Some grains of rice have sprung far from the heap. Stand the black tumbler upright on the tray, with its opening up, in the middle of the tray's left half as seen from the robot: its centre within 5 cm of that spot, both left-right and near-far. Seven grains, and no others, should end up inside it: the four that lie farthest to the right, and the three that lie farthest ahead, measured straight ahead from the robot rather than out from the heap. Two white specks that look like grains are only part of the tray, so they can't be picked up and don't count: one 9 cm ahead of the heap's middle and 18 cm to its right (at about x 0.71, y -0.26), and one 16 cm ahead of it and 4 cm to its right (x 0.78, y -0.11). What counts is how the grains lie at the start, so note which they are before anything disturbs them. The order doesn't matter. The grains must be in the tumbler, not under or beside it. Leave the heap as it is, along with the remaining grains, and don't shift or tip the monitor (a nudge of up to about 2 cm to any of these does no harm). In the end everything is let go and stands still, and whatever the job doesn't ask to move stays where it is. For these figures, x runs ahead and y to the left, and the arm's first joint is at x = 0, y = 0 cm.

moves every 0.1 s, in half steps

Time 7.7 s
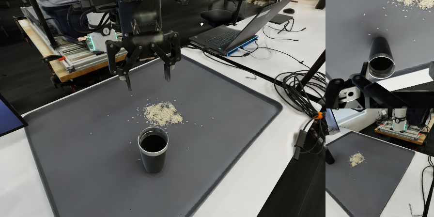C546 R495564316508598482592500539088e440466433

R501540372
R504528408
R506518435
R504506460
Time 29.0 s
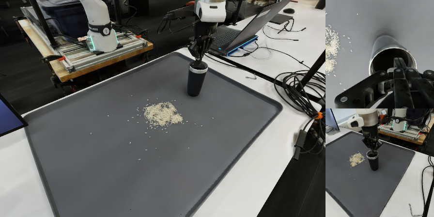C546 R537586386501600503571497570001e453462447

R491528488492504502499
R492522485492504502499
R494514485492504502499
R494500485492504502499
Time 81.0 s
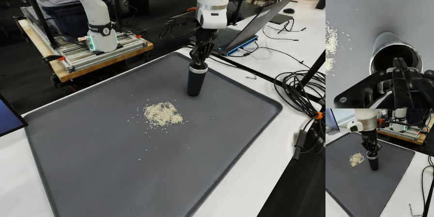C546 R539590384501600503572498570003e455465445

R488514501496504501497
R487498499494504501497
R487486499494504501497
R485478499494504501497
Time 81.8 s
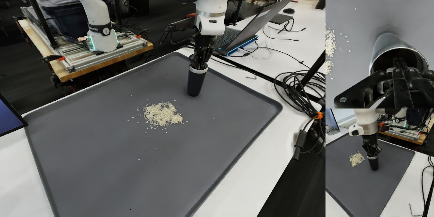C546 R539593384501600502573498569003e456466444

R486478501
R487484505
R489492505
R493498506
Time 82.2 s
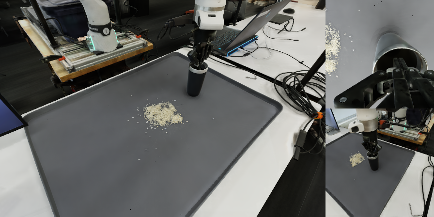C546 R537591384501600500573500568003e455464446

R497502503
hold
hold
hold
hold
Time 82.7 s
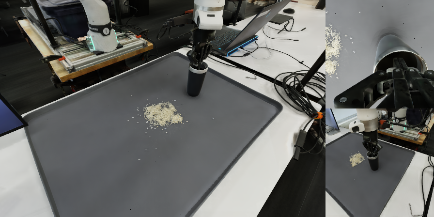C546 R537591384500600500573500568003e454464446

hold
R503500497
R503500497
R503500497
R505482497502500500516
R505462497502500500516
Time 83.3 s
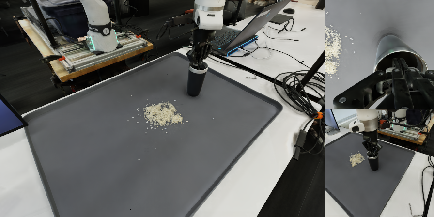C546 R536590384499600500573500568009e454464447

R506434492500496498514
R506414492500494498505
R512420472501486498500
R518434454501480498500
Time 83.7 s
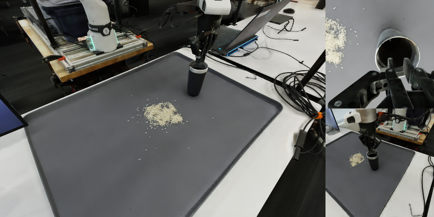C546 R538579382499600499571501570019e453462448

R532466420503468497500
R543494392504458499500
R554538375504450499500
R560574370504444499500
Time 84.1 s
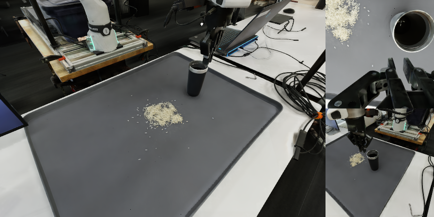C546 R541575369499600499557501582019e456467442

R562622375504438499500
R564654383504434499500
R558668403505446497500
R553670417505456495500
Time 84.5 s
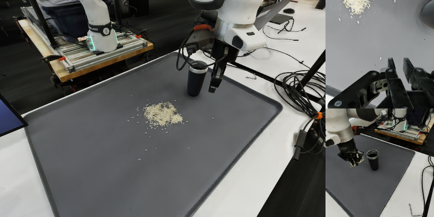C546 R546595354497600500531501595019e464484429

R544644437502472493500
R539618451500484494500
R535586467500492492500
R531564474500494490500
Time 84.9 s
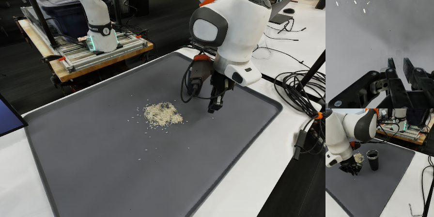C546 R549613349496600501524500597019e469499423

R526546481500494490500
R523536484498496490500
R521528486498496490500
R520524489498496492500
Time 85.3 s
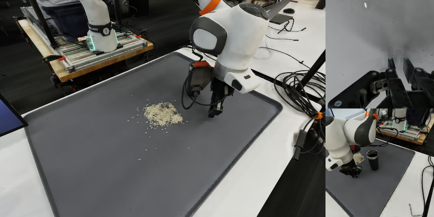C546 R550617348496600501524500597019e470503422

R518522491500496492500
R517520492500496492500
R515518492500496492500
R515518492500496492500
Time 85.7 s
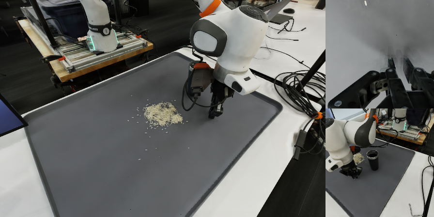C546 R550618348496600501523500597019e470505422

R515516492500496492500
R515516492498496492500
R513516493498496492500
R513516495498496492500
R513516495500498492500
R513516495500498492500
R515516494500498492500
R515516494500498492500
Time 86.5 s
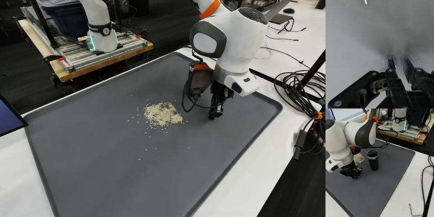C546 R551619347497600501523500597019e470505421

R511514495500498492500
R507510496
R500500500500500500500
hold
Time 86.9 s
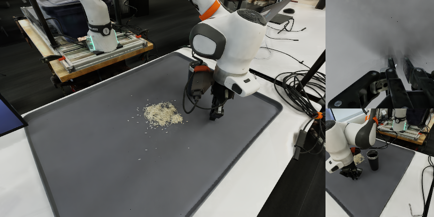C546 R551620347498600500523500597019e470506421

hold
hold
R498500500500500500481
R499500502500500500481
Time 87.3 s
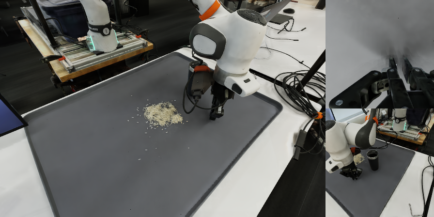C546 R551619347498600500523500597011e470506421

R499502502500500500484
R498502500500500500494
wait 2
R498486500
R498472500
R498434507500506500498
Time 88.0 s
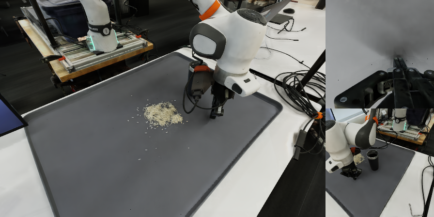C546 R552619347499600500523500597002e470505422

R495396512500514500498
R484356535500534502498
R470330563504552501498
R456326597507566502498
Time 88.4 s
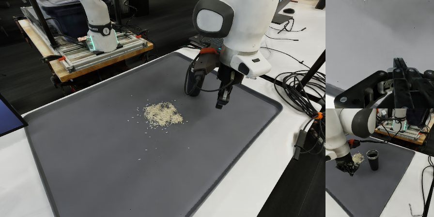C546 R553602347501600498537501593002e468495425

R441332618507572502498
R424362641505570505498
R413390656505566505498
R410428659505550505498
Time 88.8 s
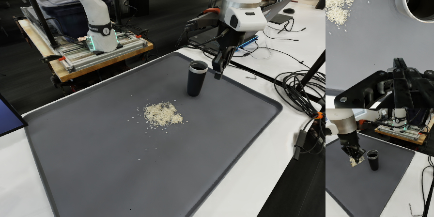C546 R549582363500600499564500577002e462475436

R412454652502534501498
R426474624502522500498
R436486598501514498498
R452504563501510498498
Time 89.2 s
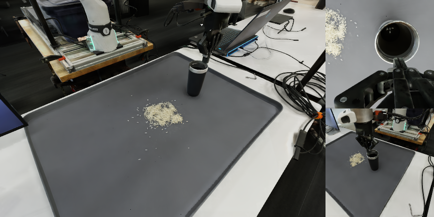C546 R541579380498600500571501571002e455464446

R468516537501508498498
R479532522501508496498
R489542513499506496498
R492544510499506496498
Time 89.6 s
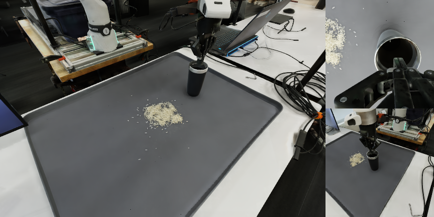C546 R538584383499600500571501570002e454463447

R498546507501506498498
R499540504500506498498
R502534501500506498498
R502520500500506498498
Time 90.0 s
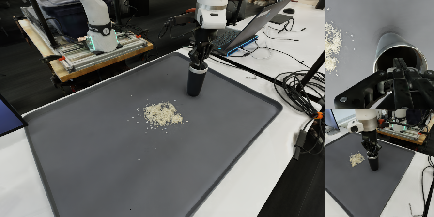C546 R537590383499600501571500570002e455464446

R502508500500506498498
hold
R502496500
R502494500
